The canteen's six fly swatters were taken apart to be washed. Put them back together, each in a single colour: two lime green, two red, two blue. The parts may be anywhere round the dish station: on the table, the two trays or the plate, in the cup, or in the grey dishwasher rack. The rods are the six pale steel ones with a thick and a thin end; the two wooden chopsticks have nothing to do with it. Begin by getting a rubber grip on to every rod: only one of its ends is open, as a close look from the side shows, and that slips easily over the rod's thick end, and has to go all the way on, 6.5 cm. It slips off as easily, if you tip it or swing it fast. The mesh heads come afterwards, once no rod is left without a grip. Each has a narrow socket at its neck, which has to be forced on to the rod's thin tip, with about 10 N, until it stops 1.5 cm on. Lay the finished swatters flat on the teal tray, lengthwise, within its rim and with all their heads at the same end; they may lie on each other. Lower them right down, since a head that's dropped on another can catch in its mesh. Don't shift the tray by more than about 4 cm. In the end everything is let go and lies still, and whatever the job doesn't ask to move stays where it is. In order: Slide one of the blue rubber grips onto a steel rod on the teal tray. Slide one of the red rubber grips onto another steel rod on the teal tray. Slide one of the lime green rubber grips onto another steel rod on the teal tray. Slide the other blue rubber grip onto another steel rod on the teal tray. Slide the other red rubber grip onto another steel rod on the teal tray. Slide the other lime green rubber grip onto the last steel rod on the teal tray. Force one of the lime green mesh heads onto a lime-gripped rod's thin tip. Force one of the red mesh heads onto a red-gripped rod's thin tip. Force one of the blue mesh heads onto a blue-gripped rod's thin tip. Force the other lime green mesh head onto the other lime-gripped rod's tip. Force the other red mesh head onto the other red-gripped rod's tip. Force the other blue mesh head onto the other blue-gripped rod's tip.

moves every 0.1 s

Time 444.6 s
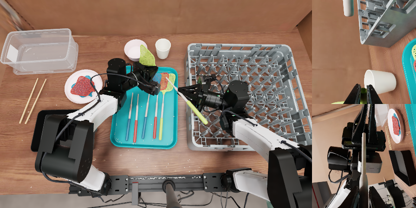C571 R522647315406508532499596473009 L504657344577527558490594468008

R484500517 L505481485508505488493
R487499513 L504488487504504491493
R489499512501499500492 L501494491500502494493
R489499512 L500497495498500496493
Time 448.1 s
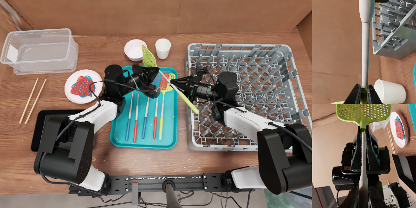C571 R516647323406508532497595469009 L505652341582516556501596471008

hold
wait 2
R501501500502500499492 L500501500501500501493
R500501500504500498492 L500501501502500502493
R500501499503500499492 L500501500
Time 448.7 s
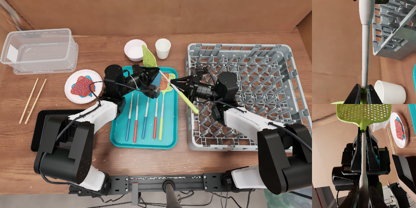C571 R516647323406508532498595470009 L505652340582516555501596472008

R500500499503500499492 L500500500501501501493
L500500500
L501500499
L502500499500502500493
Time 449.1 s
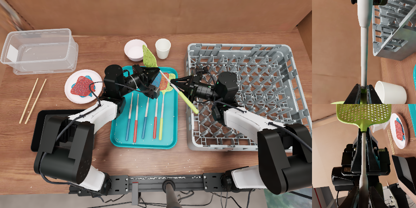C571 R516647324406508532498596471009 L505652340582516555500596472008

L502500498
R500501499500500500492 L502500498
L502500497500503500493
L503500496499503500493
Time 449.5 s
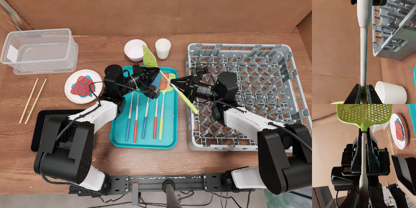C571 R516647324406508532498596472009 L505652340582516555500596473008

R500501498499499500492 L504500495499504499493
R500501499 L503499496499504499493
R501501500499501500492 L503500496499504499493
R501501500 L504499495499504499493
R500501499499500500492 L505499493499505499493
R500501499 L506499492498506498493
R501501500498500500492 L506499492498506498493
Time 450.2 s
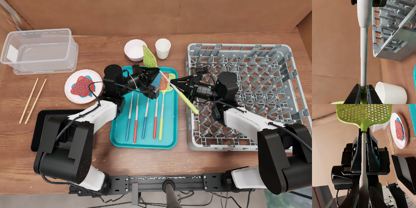C571 R516647323406508532498596472009 L505652340583515554500596473008

L505499493498505498493
L505499493498505498493
L505499493498505499493
L505499494498505499493
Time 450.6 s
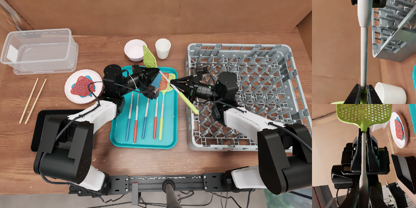C571 R516648323405508531498596471009 L505653339583516553500596472008

L505498494499505498493
L506497494500504498493
L506497495500504499493
L506498495500504499493
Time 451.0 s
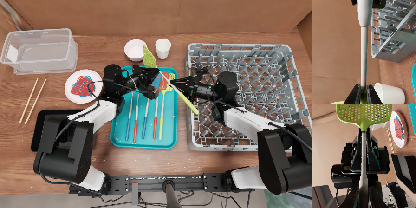C571 R516648323405508531498596471009 L505653339584516552500596471008

L505498496500503499493
L505498496500503499493
L505498496500503499493
L505498496500503499493
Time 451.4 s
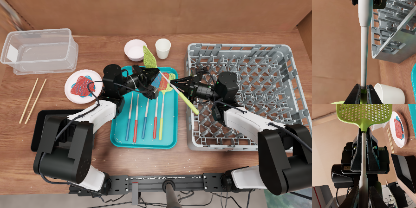C571 R516647323405508531498596471009 L505652339584516552500596471008

L505499496
L504499496
L504499496
L504499496
L504499496
L504499497
L504499497
L504499496
L503499496
L503499496
L503499496
hold
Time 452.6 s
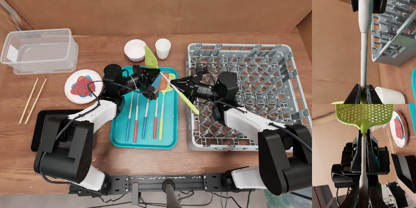C571 R516647323405508531498596471009 L506652338586515550500596471008

hold
hold
hold
L499501502
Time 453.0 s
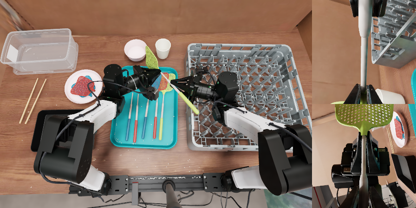C571 R516647323405508531498596471009 L506652338586515548500596471008

L498501502
L498501502
L498501503
L497501503
L497501503
L497501503
L496501503
L496501503
L496501503
R495502508 L503498492500499500493
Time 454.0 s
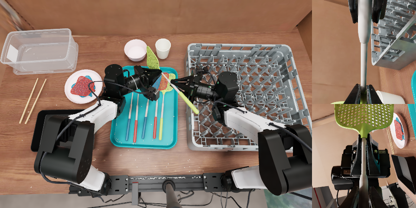C571 R516648323406508532498595470009 L507652337586514548500596471008

R491504515 L510495481500501500493
R489505521 L514493473
R489504524 L521487465500505499493
R490504527502504499492 L528484458501510498493
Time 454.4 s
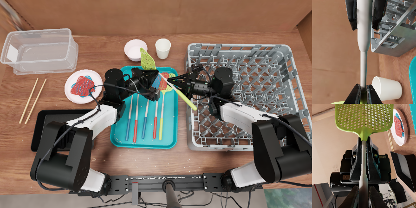C571 R512649326404507525499595470009 L504653338577518561501596471008

R491505530501506499492 L535483451501515497493
R495506528501508499492 L539485451500520496493
R498506527500511498492 L542485451500524495493
R500506526500513498492 L545485451500527495493
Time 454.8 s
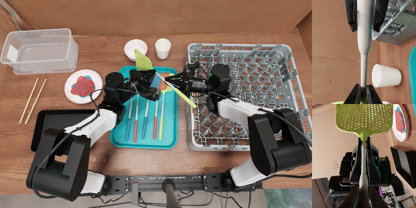C571 R511649326402506520500595470009 L501653338570520568502596471008

R500505526501513498492 L546484450501528494493
R504503519501513498492 L541487459501529494493
R507501513501513498492 L537489467501529494493
R510500508501513498492 L535490472501530494493
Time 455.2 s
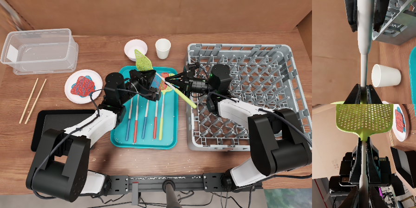C571 R511649326402506521500595470009 L501653338571519567502596470008

R511500505500513498492 L533491477501529494493
R510500506500511498492 L530492477501526495493
R508500503500509498492 L525493480501523496493
R507500500500507499492 L522495483501521496493
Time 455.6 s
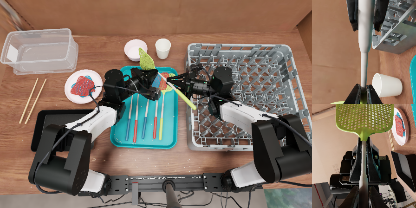C571 R512648326404507527499595470009 L504652338577518561502595470008

R508500499500506499492 L520496485501519497493
R507501497500505499492 L517497488501517497493
R507499496501504499492 L514496491502515498493
R507499495501503499492 L511497493502514498493
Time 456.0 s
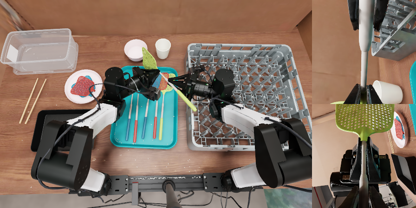C571 R514648325405508530499595470009 L505652338581517556501595470008

R506499494 L509498495502512498493
R505499494 L508499495501510499493
R504499495 L506499495501508499493
R503499495 L505498495501507499493
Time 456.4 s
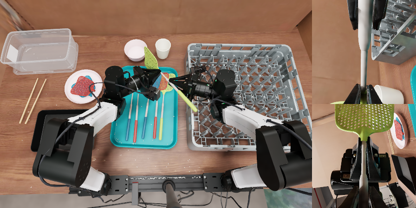C571 R514648325405508531499595470009 L506652338584516553501595470008

R502500495 L505499496501507499493
R502500495 L505499496501507499493
R503500495 L505499496501507499493
R502500496 L504498496501506500493
R501499497 L503498497501504500493
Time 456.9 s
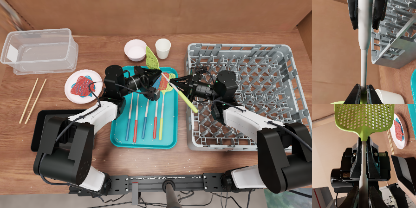C571 R515648324406508532499596470009 L507652337586515549500596471008

R500500498 L502499498
R500501498 L502500498
L501501499
hold
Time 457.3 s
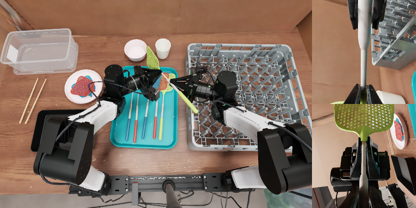C571 R515648324406508532499596471009 L507652337587514548500596471008

hold
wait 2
L500500499500500500523
L500500499500500500523
L499500501500499500515
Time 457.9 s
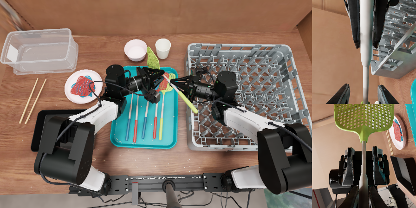C571 R516648324406509533499595470009 L510651334590513541499596471030

R498498499 L491502510500493501500
R498498499 L479501507500491502500
R499498499 L469500502500491502500
R494504499503500493492 L461499495499491502500
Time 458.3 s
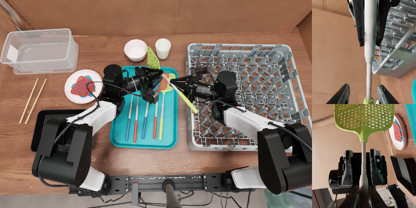C571 R516649324406511533500595468009 L507649333590513542499596472030

R489509498505501485492 L457501490498493502500
R485505500511502480492 L457509492493492507491
R482489504522501479492 L457515496489491511491
R482485509525501478492 L457514502491491514500
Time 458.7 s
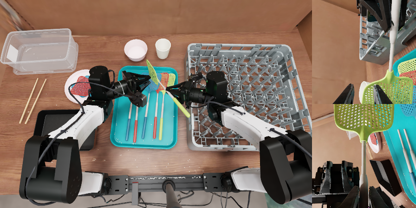C571 R512659320411532532520591464009 L495653329587526543495590457022

R483490509523502477492 L457507509495491515500
R484493510521503476492 L457503512497491517500
R485493511521503476492 L456505512497491518500
R485492512520503476492 L455507513497490519500
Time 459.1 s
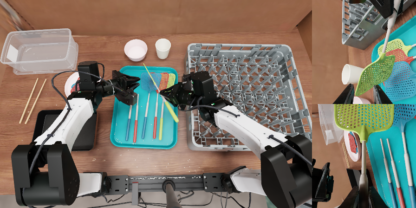C571 R506664319422551536544586473009 L484656329580543542486582444022

R486491512520503476492 L454510514496490520500
R486492512519504476492 L453514513493489520500
R486494513518504476492 L452519513490489520500
R486497513516504476492 L451525512487487519500
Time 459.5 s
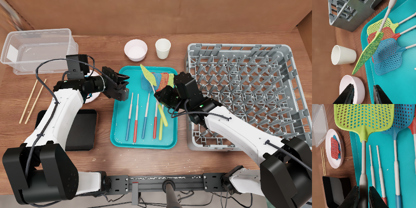C571 R501666318437565543565574483009 L473656331570558542478573435022

R486501513515505476492 L450527511485486519500
R487505512514505475492 L449526509484486519500
R488505511513505475492 L449525508483486519500
R487503512513506475492 L448525508484486519500
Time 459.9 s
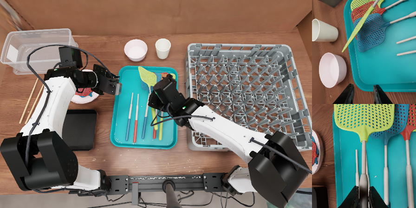C571 R496671318457576549583555488009 L462660334557573537477558422022

R487502512514506476492 L448526506484487520500
R486502511514505476492 L447526504484488520500
R487503511514505476492 L447526503483489521500
R487502511514505476492 L446526503484490521500
